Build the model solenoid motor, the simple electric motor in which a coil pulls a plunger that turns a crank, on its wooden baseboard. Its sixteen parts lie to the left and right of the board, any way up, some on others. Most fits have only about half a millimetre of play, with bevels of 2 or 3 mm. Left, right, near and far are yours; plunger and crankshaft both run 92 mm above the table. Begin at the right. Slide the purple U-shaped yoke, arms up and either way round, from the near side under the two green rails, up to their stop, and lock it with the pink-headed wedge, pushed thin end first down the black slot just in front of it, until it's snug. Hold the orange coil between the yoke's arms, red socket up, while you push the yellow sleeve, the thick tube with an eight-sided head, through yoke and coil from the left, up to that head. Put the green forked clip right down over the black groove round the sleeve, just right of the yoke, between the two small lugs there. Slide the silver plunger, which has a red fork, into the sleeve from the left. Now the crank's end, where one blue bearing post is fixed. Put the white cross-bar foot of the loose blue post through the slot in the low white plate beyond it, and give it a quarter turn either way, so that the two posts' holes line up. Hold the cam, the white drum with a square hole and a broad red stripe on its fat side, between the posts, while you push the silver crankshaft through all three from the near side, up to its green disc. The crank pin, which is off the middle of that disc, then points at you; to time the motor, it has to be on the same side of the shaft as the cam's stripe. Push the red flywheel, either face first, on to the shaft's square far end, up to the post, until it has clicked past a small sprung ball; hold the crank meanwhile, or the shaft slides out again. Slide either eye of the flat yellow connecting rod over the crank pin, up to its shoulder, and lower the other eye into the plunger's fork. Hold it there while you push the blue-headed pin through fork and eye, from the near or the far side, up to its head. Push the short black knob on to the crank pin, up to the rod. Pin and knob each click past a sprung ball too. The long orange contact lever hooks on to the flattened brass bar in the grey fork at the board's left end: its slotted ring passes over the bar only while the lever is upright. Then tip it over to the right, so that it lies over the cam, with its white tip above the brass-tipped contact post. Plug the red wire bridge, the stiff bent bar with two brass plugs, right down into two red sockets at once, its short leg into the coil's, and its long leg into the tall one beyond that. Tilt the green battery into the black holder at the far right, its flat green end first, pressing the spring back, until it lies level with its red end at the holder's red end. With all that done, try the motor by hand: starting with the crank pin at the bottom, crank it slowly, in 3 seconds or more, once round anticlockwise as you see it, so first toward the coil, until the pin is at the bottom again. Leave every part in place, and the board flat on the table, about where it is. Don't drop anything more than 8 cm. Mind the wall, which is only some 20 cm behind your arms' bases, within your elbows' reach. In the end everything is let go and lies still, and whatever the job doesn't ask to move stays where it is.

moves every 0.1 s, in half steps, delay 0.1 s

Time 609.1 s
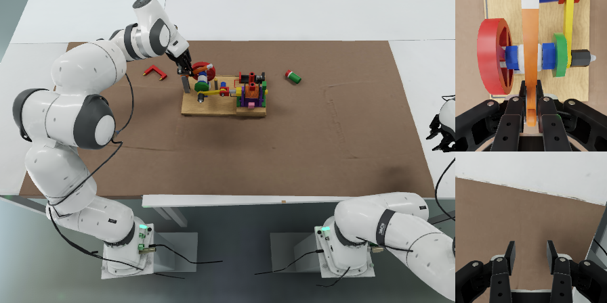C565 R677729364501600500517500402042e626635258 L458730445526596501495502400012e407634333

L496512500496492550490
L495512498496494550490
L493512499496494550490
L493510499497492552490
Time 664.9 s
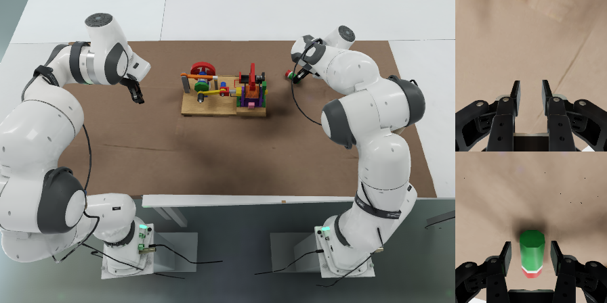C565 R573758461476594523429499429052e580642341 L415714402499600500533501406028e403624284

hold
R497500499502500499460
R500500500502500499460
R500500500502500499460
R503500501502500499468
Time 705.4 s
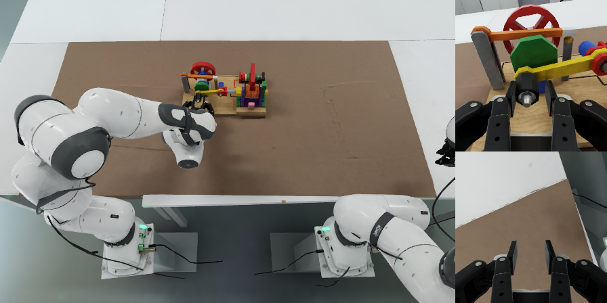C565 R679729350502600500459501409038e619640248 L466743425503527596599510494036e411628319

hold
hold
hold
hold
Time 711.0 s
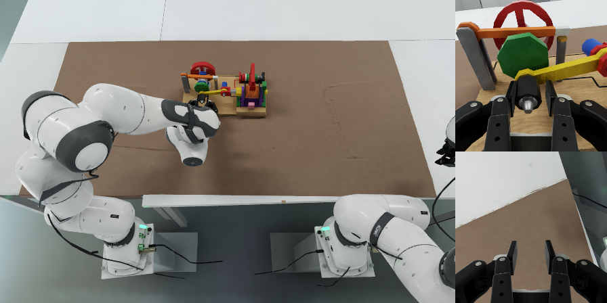C565 R679729350502600500459501409038e619640247 L469744427503528596600508494036e411630324

hold
L496500497
L495500498
L495502498
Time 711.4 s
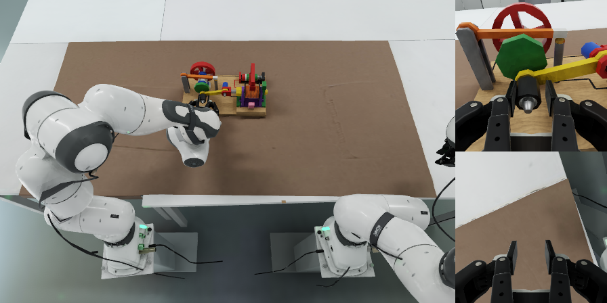C565 R679729350502600500459501409038e619640247 L470744427503528596600506495036e411630323

L495502498498500501524
L495502498498500501524
L495502498498500501523
L495502498500500500511
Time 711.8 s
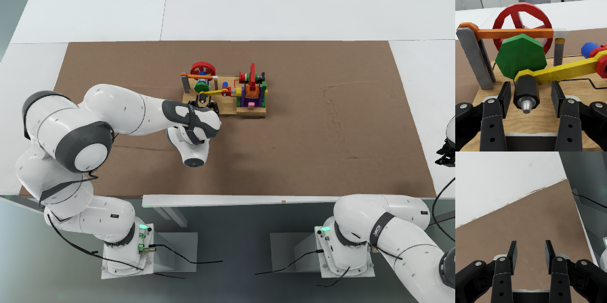C565 R679729350502600500459501409038e619640247 L470744427503528596600506495055e411630323

L496500500
hold
hold
hold
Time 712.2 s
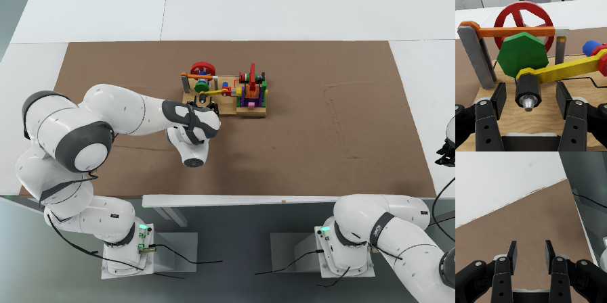C565 R679729350502600500459501409038e619640247 L469744427503528596600506495060e411630324

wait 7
L500498500501500502482
L500498500501500502482
L500498500501500502483
hold
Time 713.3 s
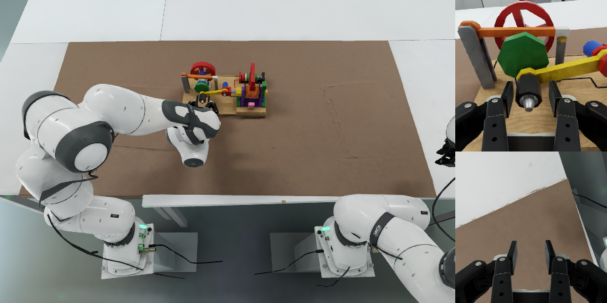C565 R679729350502600500459501409038e619640247 L469744427503528596600506495043e411630324

hold
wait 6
L497500499498502501492
L496498500500502500492
L493498499500502500489
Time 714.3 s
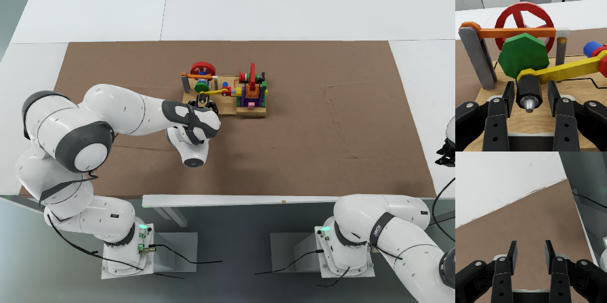C565 R679729350502600500459501409038e619640247 L469744427503527596600506496038e411630324

L490498499
L488498500
L487496501
L489494501
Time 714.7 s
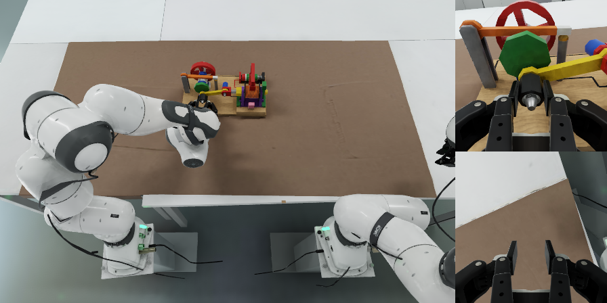C565 R679729350502600500459501409038e619640247 L469745427502528596600507496031e411630324

L492494502
L492492502
L494492501
L494494501
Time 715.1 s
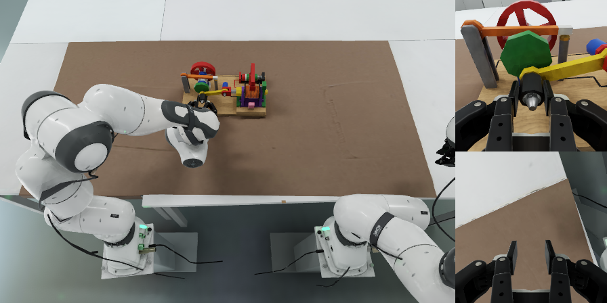C565 R679729350502600500459501409038e619640247 L468745427502528596600507495031e411630323

L493496499
L494498501
L494500501
L496500500
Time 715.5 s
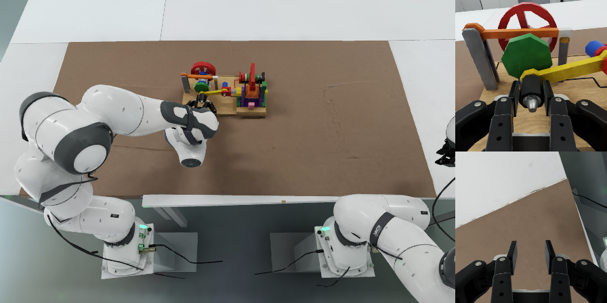C565 R679729350502600500459501409038e619640247 L468744427504527596600507494031e411630322

hold
hold
hold
hold
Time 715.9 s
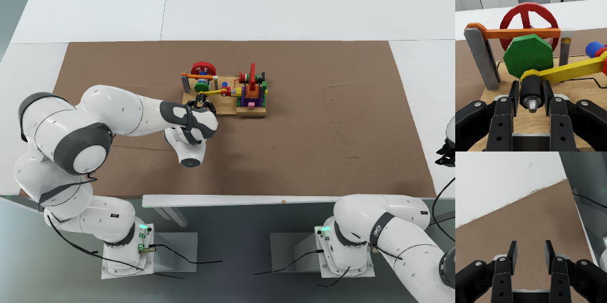C565 R679729350502600500459501409038e619640247 L467744427504527596600506494031e411629322

hold
L500502500498498501529
L500502500498498501529
L500502500498498501528
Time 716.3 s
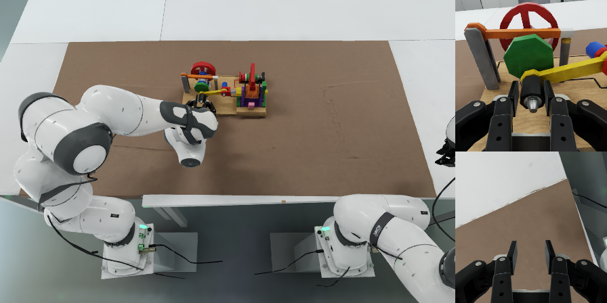C565 R679729350502600500459501409038e619640247 L467744427503527596600506495038e411629322

L503502498498500501516
L507502496
L508500498
L506500499
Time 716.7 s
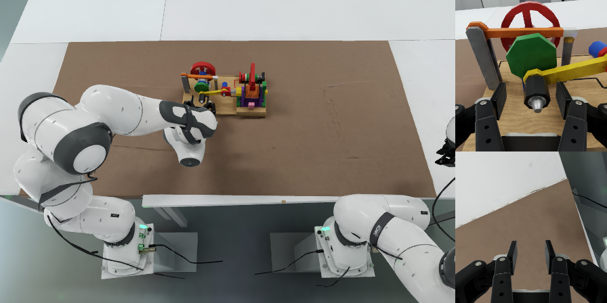C565 R679729350502600500459501409038e619640247 L467744427503528596600506495060e411629322

L506498499
L506498499
L506498499
L504498500
L504498500
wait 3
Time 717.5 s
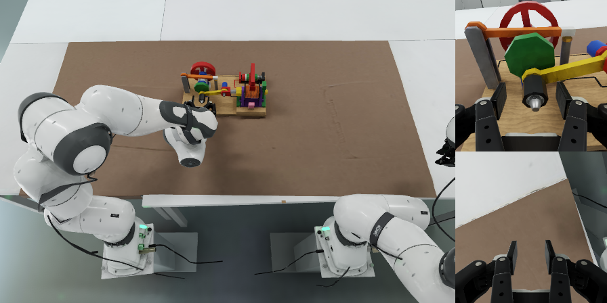C565 R679729350502600500459501409038e619640247 L467744426503528596600507495060e411629322

hold
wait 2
L499496482
L499490462
L498480435
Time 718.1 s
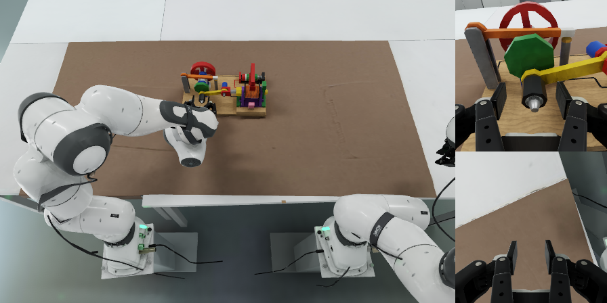C565 R679729350502600500459501409038e619640247 L468744426503528596600507495060e411629321

L493470413
L472434408
L450400411
L430368432507500501500
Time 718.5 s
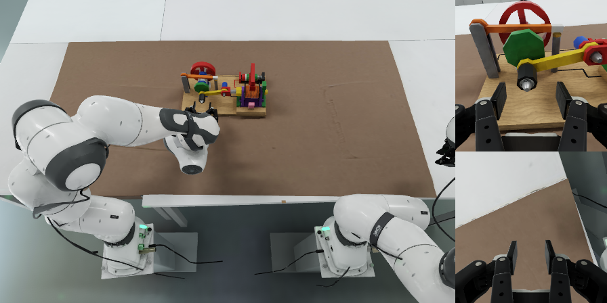C565 R679729350502600500459501409038e619640247 L469741416503531595600506495060e411627310

L414348449510500501500
L426382466510500501500
L423388472508498502500
L423394477
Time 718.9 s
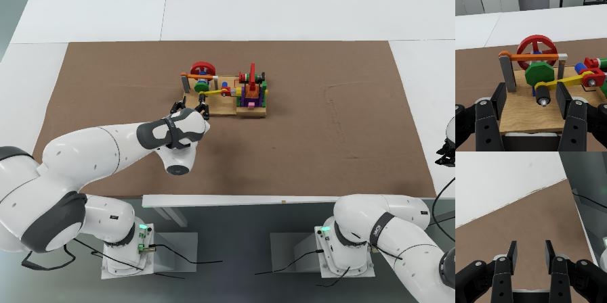C565 R679729350502600500459501409038e619640247 L462721411504529596600506494060e406625283

L438428484
L454456487
L470486487
L478508489
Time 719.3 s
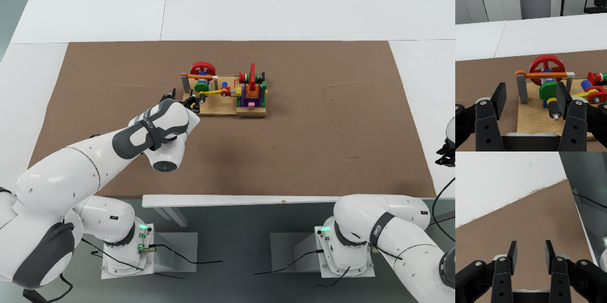C565 R679729350502600500459501409038e619640247 L455709409504527596600506494060e402628269

L482514492
L481514495
L484510495
L487502498
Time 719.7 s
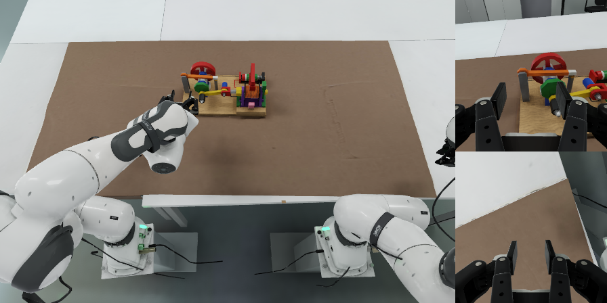C565 R679729350502600500459501409038e619640247 L454710408503528596600506495060e401628268

L493496499
L498494501
L500494500
L500496500
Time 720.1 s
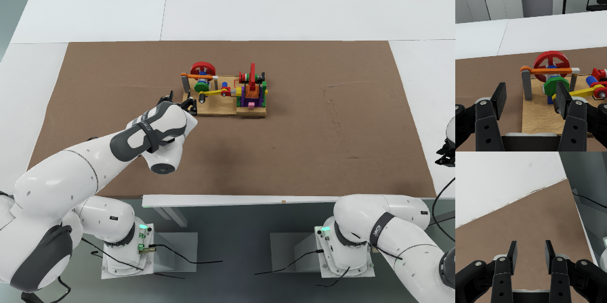C565 R679729350502600500459501409038e619640247 L453711408503528596600507495060e401628268

hold
hold
hold
hold
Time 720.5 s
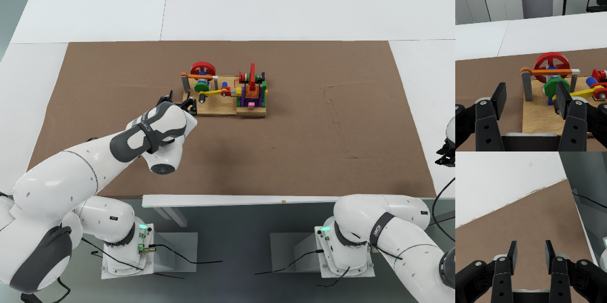C565 R679729350502600500459501409038e619640247 L453710408503528596600507495060e401628267

hold
hold
hold
hold
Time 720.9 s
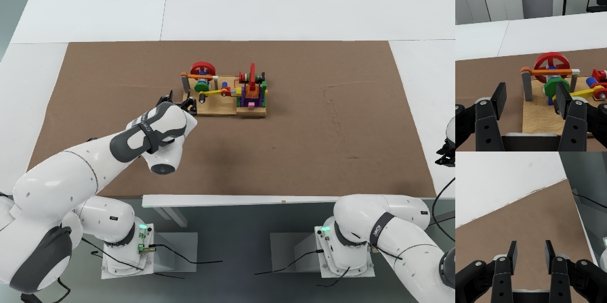C565 R679729350502600500459501409038e619640247 L453710408503527596600507495060e401628267

hold
hold
hold
hold
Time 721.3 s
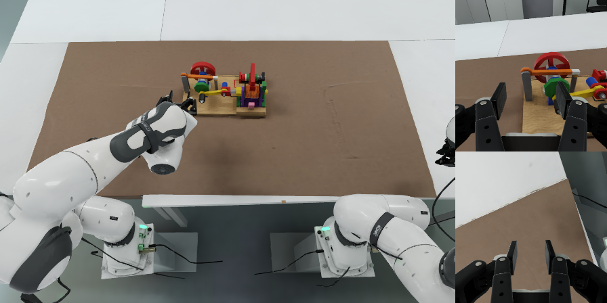C565 R679729350502600500459501409038e619640247 L453710408503527596600507495060e401628267

hold
hold
hold
hold
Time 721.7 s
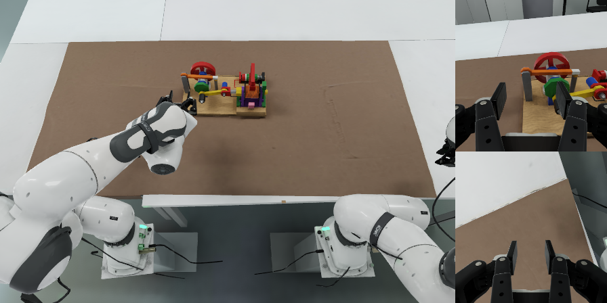C565 R679729350502600500459501409038e619640247 L453710408503527596600507495060e401628267

done
